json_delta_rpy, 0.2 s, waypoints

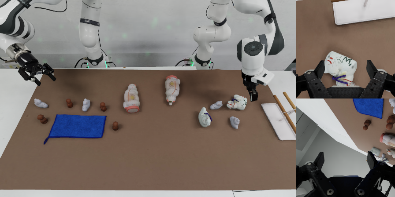R 481 -510 261, 58 69 -45, -80 34 -50, 84. L 463 561 136, 3 42 -91, 99 -11 -2, 82. Camera 1036 -40 875, -59 2 -80, 1 100 2

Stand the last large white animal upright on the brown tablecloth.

{"right": {"position": {"x": -0.2, "y": 0.1, "z": 0.0}, "rotation": {"roll": 0.0, "pitch": 0.0, "yaw": 0.1}, "grip": 0.97}, "left": {"position": {"x": -10.3, "y": 18.9, "z": 1.5}, "rotation": {"roll": 5.5, "pitch": -1.6, "yaw": -0.6}}}
